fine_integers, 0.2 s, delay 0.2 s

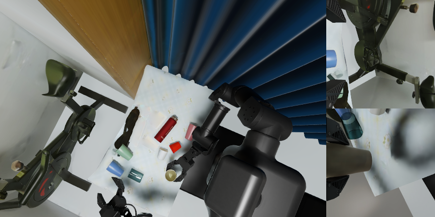R 147 159 134, 24 80 -55, -87 43 25, 64. L 475 333 229, 78 -24 -58, -28 -96 2, 108. Camera 304 -66 1315, 5 -10 -99, -91 -42 0
14661,15885,13431,-10739,20301,8840,6372,47514,33312,22888,26473,-3626,13507,10780

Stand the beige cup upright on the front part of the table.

12489,18192,8833,-13564,17852,7359,2303,47514,33312,22888,26473,-3626,13507,10780
